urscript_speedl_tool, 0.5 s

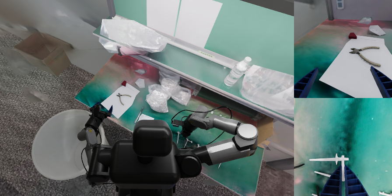R 268 1116 313, -17 98 -6, 29 11 95, 4. L -313 1102 531, 28 27 92, 96 0 -29, 102. Camera 1185, 1 88 48, 100 -1 0

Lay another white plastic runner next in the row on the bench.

speedl(in_tool([0.000, 0.002, 0.079, 0.05, 0.08, 0.59]), a=5) # right
rq_move(255) # right
speedl(in_tool([0.000, 0.000, 0.000, 0.00, 0.00, 0.00]), a=5) # left
rq_move(0) # left
